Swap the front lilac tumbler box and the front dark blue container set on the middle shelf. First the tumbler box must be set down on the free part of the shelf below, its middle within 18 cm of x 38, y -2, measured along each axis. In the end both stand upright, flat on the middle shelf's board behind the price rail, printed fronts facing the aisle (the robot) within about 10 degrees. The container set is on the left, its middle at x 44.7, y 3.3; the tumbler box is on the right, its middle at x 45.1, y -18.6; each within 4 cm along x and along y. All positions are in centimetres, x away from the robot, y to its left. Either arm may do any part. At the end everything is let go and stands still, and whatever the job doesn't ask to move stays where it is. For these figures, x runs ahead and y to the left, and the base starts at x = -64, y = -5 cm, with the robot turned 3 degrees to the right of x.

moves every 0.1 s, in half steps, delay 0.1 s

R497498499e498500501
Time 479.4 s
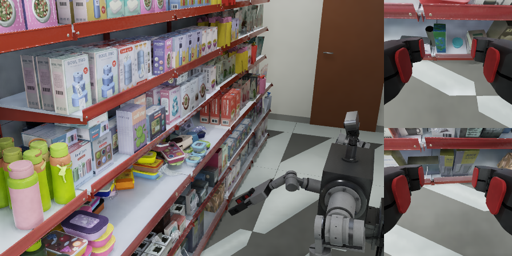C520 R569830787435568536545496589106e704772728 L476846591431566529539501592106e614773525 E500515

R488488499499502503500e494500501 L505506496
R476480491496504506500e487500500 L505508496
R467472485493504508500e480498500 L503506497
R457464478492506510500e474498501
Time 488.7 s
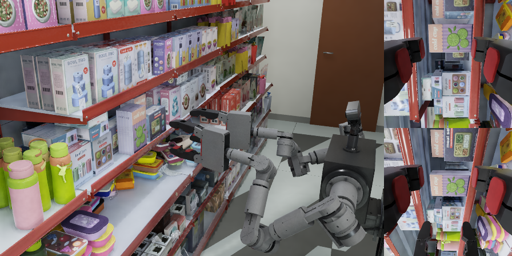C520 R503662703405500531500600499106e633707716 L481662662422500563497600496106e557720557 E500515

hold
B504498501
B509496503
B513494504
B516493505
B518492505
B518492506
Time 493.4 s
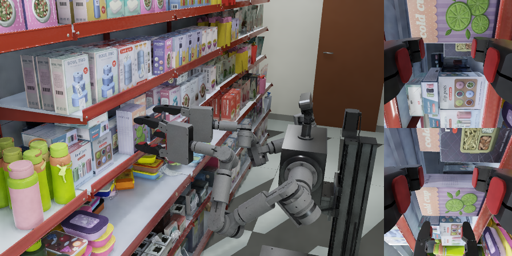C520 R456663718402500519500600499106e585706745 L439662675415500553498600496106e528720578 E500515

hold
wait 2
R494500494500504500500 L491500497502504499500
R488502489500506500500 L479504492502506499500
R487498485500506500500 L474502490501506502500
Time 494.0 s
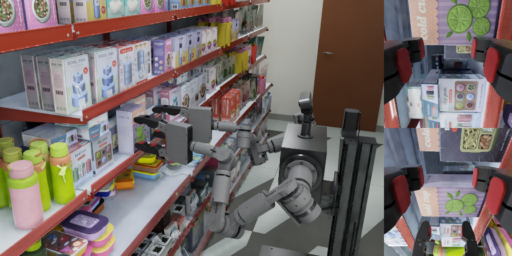C520 R455663717402500522499600499106e584703745 L438662675417499556497600497106e529720575 E500515

R487498485500508500500 L474504490500508500500
R482498495 L474504498
R477496501 L475502506
R477496505e500486500 L473498507
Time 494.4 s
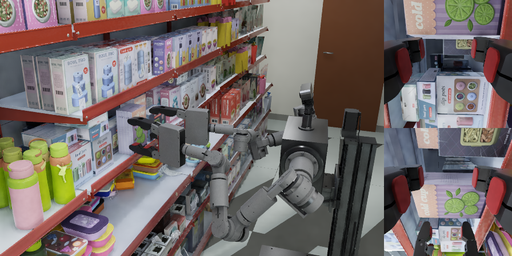C520 R451663715403499525499600499106e584695744 L432663673419499558497600497106e531718567 E500515

R482500504 L481498506e496488487
R481500506 L482498508e494486487
R476498510 L478498509
R474498510 L476500510
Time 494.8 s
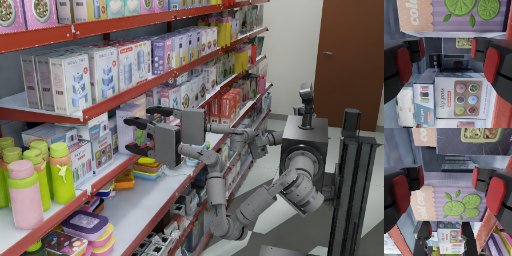C520 R446664716403500524500600499106e584693744 L427663675419500558497600497106e530715565 E500515

R482498508e499474498 L484500509e510488497
R482496508 L482496508
R478500509 L476500510
R476498510 L476498512
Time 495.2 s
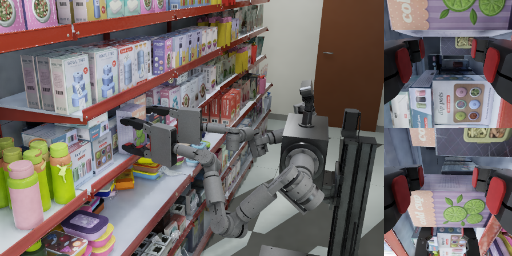C520 R442664718403500524500600499106e584691743 L423664676418500558497600496106e530713566 E500515

R482498508 L484498509
R492498494e501474496 L499498511e509492503
R495498483e500452494 L509498516e523488505
R496496480 L512496517
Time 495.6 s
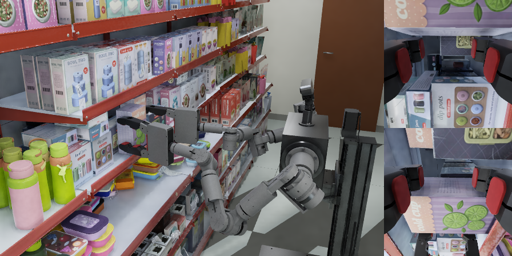C520 R439663718403500525499600499106e584688743 L421663679418499558497600497106e531711567 E500515

R496496480 L512496517
R496498480e501454491 L511500515e525488507
R496496480e501444491 L512498517e528482504
R496484489 L508486512
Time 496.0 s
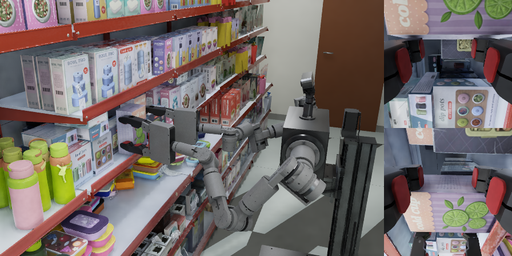C520 R438664718404500526499600499106e584681742 L421663680417499556497600496106e534709569 E500515

R499472492 L504474507
R499470492e501454496 L504470507e510468497
R499476490 L506474505
R499474490 L506472505
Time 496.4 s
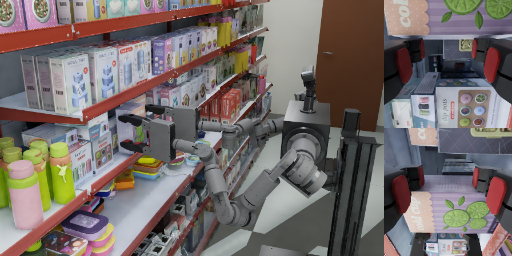C520 R438661718404501527501600499106e584675742 L421660680417501556498600495106e536704569 E500515

R499472492 L504472505
R499468492e501456496 L504468505e509466495
R499474490 L504474507
R499488490 L504486507
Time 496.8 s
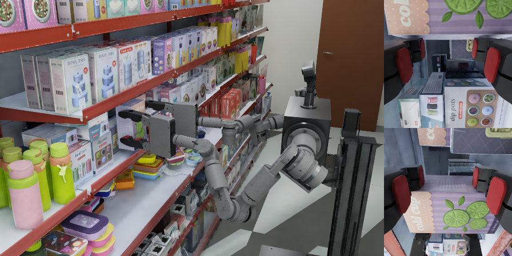C520 R438656718404501527501600499106e584670742 L421655680417501556498600495106e536699569 E500515

R499496492 L504496505
R501498491 L504496505
R501498489 L504496507
R499498490 L504498505
R499498492 L504498505
R499496492 L506496505
R499498490 L506496505
R499498490 L504496505
R499496492 L504498505
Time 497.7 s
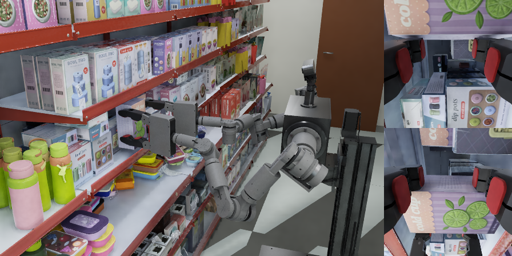C520 R438656718404501527501600498106e584669742 L421654680417501556497600495106e536698569 E500515

R499496492 L504498507
R499498490 L504496507
R499498490 L504496505
R510498486 L515498500
R522498483 L526498496
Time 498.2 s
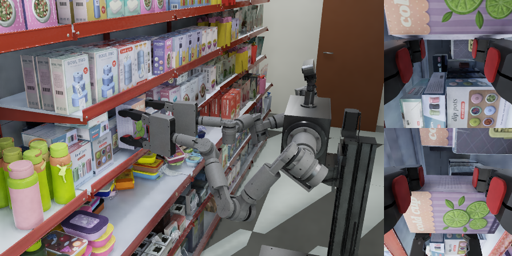C520 R439655718404501527501600498106e585670742 L422654680417500556497600495106e536699569 E500515

R524498482 L530498495
R522498483500496500500e508526499 L526496496
R522498483e510528499 L526498496
R524498482 L530498497
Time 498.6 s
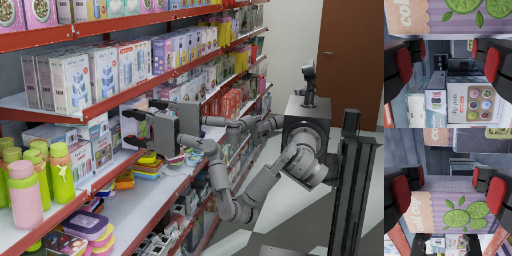C520 R443655716404501527501600499106e585672742 L427654678417500556497600496106e537700568 E500515

R523498480 L530500495
R521498481 L526498496
R522498483 L526498496
R524498482e508522499 L530498495500500500500
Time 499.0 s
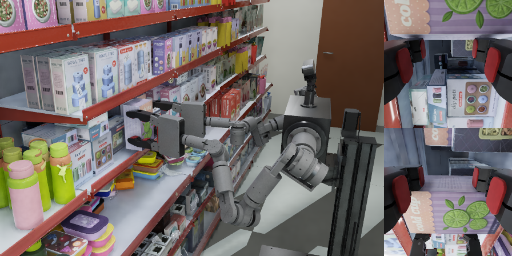C520 R448655714404501527501600498106e586674742 L432654676417500556497600495106e539703567 E500515

R525498479500496500500e510524497 L530500495
R522500483e510524499 L526500496
R522500483 L527500498502500499500
R524498482 L528500495
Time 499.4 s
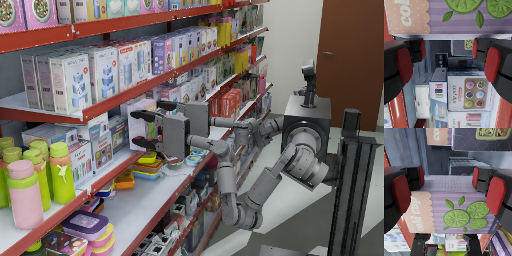C520 R453655711403501526501600498106e587677742 L438654673416500555497600495106e541705566 E500515

R526500481e510518497 L530500495e506506494
R521500481501496502500e510520497 L529502497e506506494
R520504485e510524499 L527504500
R523510486 L527510500500500500500
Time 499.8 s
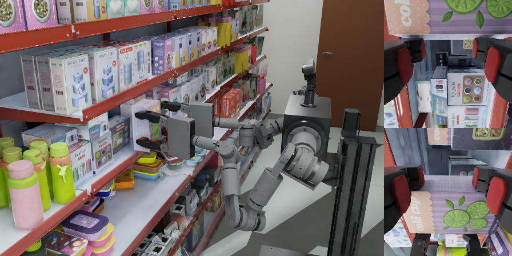C520 R458656710403501525500600498106e589679741 L442654671416500554497600495106e542705565 E500515

R523510486 L528514502
R519508488 L524510503e436442436
R512514492 L513512502e479482473
R509520495 L511518509e520528510
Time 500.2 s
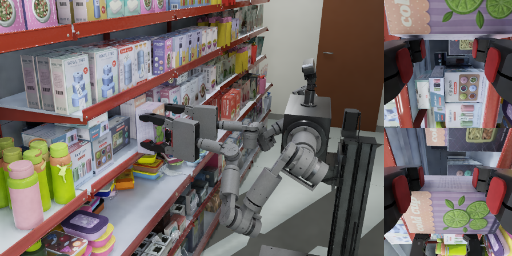C520 R462658709403500525500600499106e590683742 L447657671416500554497600495106e537700557 E500515

R508524498500496500500 L514524512
R506520498 L512524513
R504520499 L509522514e530536522
R504522499 L509522514503500501500e538542526
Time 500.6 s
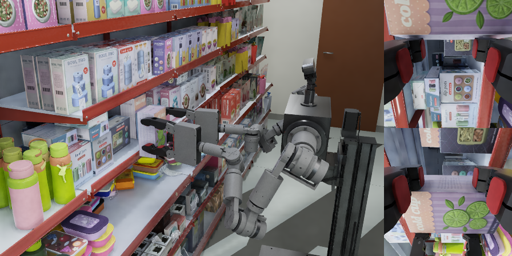C520 R464663710403501524500600498106e592686745 L448662672416500554497600495106e542705558 E500515

R504524499 L509524516
R502520499 L508520512e522526516
R502520499 L509520514e527528519
R504522499 L509524516e524526517
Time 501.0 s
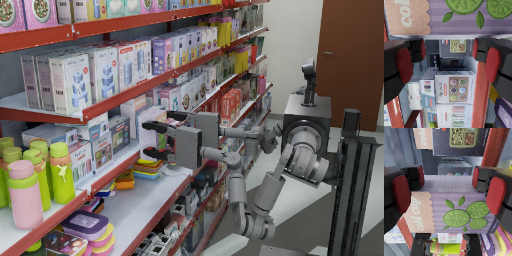C520 R464669712403501524501600499106e594689747 L449668674415500553497600496106e550711561 E500515

R504524499 L509526516e524524516
R501522497 L506520513e519522515
R501520497 L509520514e519520515
R504522499 L509522516e519520515
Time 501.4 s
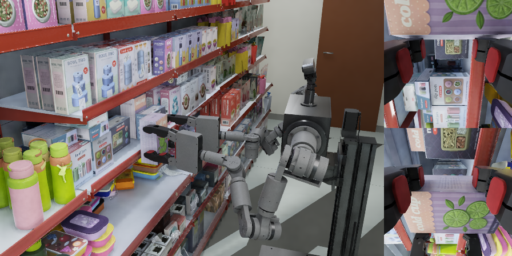C520 R465674714403501524501600499106e595691749 L450673675415500553497600496106e556715563 E500515

R504524499 L509524514e521520514
R502520499e499508517 L509520514e517518514
R502520499e498508520 L509520514e517516514
R502522499500496500500 L507522515e517516514
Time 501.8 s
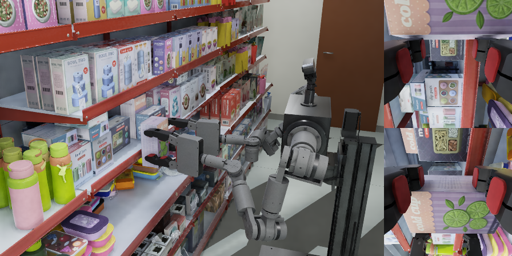C520 R466679715403501524501600499106e597693751 L450678677415500553497600496106e562718564 E500515

R504524499 L507524515e519516513
R504522499 L509520514e517516514
R502520499 L509520514500500500500e515514514
R502522499 L507524515e515514514
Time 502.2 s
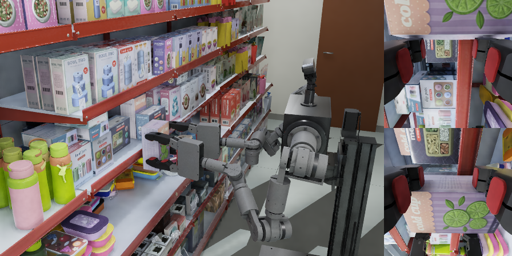C520 R466685717403501523501600499106e598695754 L451683679415500553497600495106e567720565 E500515

R504524499 L507524515e518514511
R503520497 L509520514e515514508
R501518497e496504514 L509518514e513512508
R502524499e499502517 L509524514
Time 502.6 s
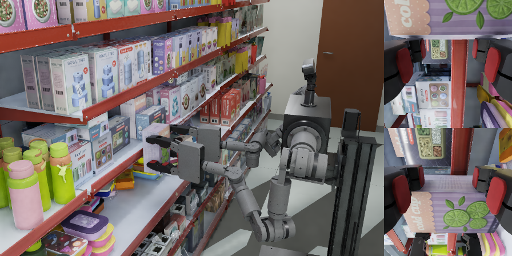C520 R467689719403501523501600498106e600697756 L452688680415500553497600495106e571722567 E500515

R503526501 L509524514
R504522499 L507522515
R504522499 L507522515
R502524499 L509524514
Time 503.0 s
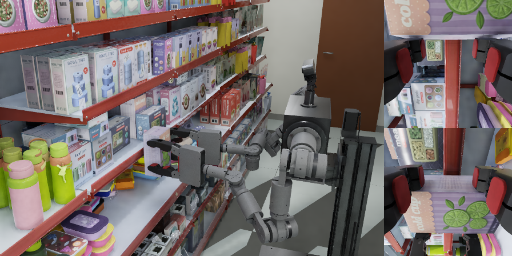C520 R468695721403501523501600499106e600698758 L453693682415500553497600495106e574724568 E500515

R502524499 L509524514
R504520499 L508520512
R504522499 L509520514
R502524499500496500500 L507524515
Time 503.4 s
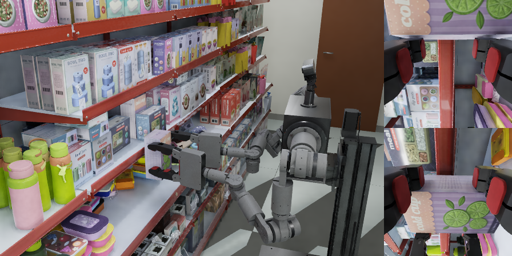C520 R468700722403501523501600499106e602700760 L453698684415500553497600495106e576724568 E500515

R502524499 L507526515
R502522499 L509520514
R504522499 L509520514e491500499
R504524499 L507524515500500500500e489498497
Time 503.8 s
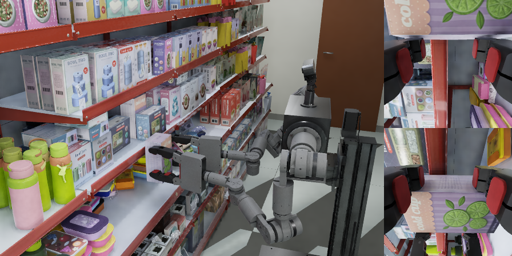C520 R469705724403501523501600499106e604701762 L454704686415500553497600496106e578725568 E500515

R502524499 L507524515
R501520497 L508520512
R503520497 L508522512
R504524499 L507524515
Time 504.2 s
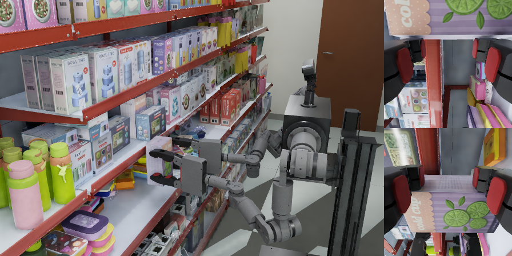C520 R469710726403501523501600499106e606703763 L454709687415500552497600496106e577724568 E500515

R503526501 L507524515
R502522499 L508522512
R503520497 L509522514
R504522499 L507524515e486498502
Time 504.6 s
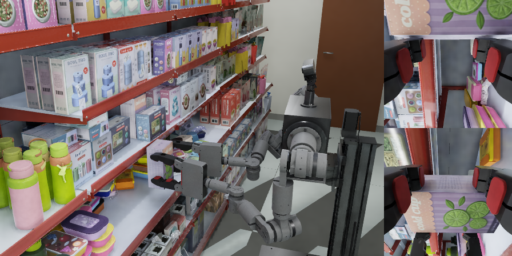C520 R470715728403501522501600499106e607704764 L455714689415500552498600496106e577724569 E500515

R503524501 L507524515e486496502
R501520497 L506520513
R503522497 L508522512
R504524499501496502500 L509524514
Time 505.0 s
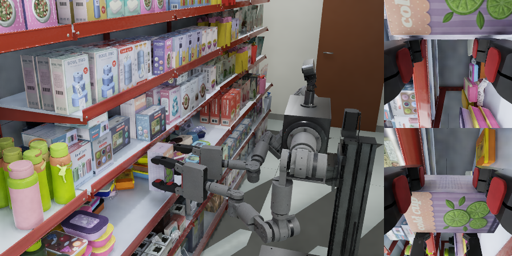C520 R471721729403501522501600499106e609705764 L456720691415500552498600496106e575724569 E500515

R503524501 L507524515500500500500
R502520499 L506520513
R501520497 L504520513
R500522500 L502524514
